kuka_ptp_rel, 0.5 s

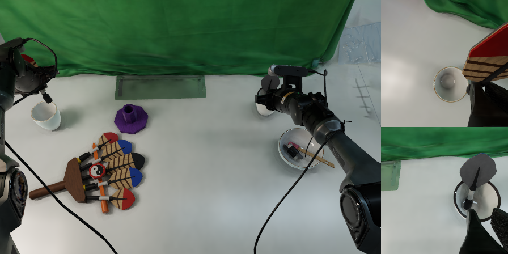R joints 6 113 -82 -9 16 15, 526 -235 120, 66 4 -75, -2 -100 -7, 23. L joints 8 122 -118 6 64 -21, 523 395 169, 41 12 -90, 46 -89 9, 10. Camera 12 15 824, 51 -2 -86, -1 -100 2

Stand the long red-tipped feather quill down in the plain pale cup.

R: GRIP(23.4)
L: PTP_REL {A1 0.48, A2 1.27, A3 0.61, A4 0.47, A5 -0.93, A6 1.15}
L: GRIP(0.0)
